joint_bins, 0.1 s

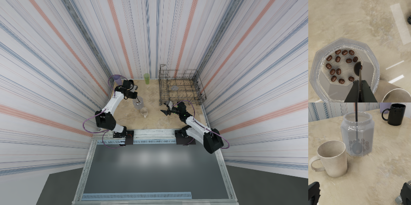R joints 26 53 18 15 -37 -12, 220 -87 178, 42 86 -28, 90 -44 -1, 80. L joints -14 85 75 -54 16 0, 334 179 199, 36 -35 -87, -33 -92 23, 3. Camera -167 -2 954, 49 0 -87, -1 -100 -1

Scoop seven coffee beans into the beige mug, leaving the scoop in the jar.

128 128 128 128 128 128 225 129 123 127 129 127 128 0
